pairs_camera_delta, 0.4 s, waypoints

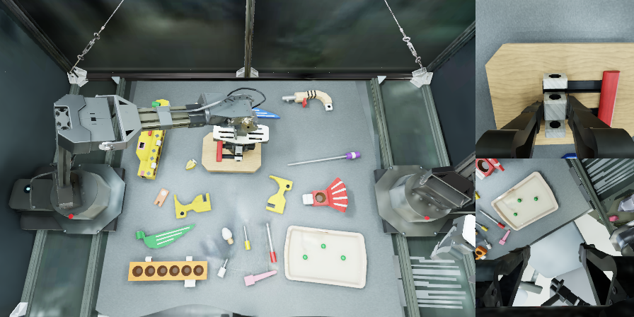R 374 186 475, -18 52 83, 81 56 -18, 60. L 3 -27 841, -5 33 94, -100 -4 -4, 22. Camera 828, 0 -32 -95

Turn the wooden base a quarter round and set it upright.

R: position x=+0 y=+0 z=+0 rotation rx=+0.0 ry=+0.1 rz=+0.1 | L: position x=+8 y=-8 z=-19 rotation rx=+0.9 ry=+2.6 rz=-0.7 grip=-22
